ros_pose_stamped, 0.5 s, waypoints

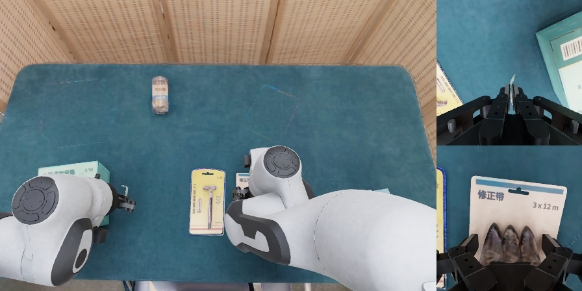R 437 -108 21, 1 2 -100, 17 -98 -2, 85. L 377 249 125, 21 -4 -98, 21 98 0, 4. Camera 245 -13 876, 37 3 -93, 9 -100 0
right_pose: {position: {x: 0.4367, y: -0.1079, z: 0.0206}, orientation: {x: -0.996, y: -0.087, z: -0.004, w: 0.011}}
right_gripper: {position: 0.0849}
left_pose: {position: {x: 0.3771, y: 0.2494, z: 0.1247}, orientation: {x: 0.106, y: 0.989, z: -0.011, w: 0.107}}
left_gripper: {position: 0.0038}

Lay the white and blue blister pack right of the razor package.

right_pose: {position: {x: 0.4373, y: -0.1555, z: 0.1115}, orientation: {x: -0.996, y: -0.087, z: -0.001, w: 0.001}}
right_gripper: {position: 0.0850}
left_pose: {position: {x: 0.3798, y: 0.2150, z: 0.1187}, orientation: {x: 0.093, y: 0.990, z: -0.013, w: 0.104}}
left_gripper: {position: 0.0000}
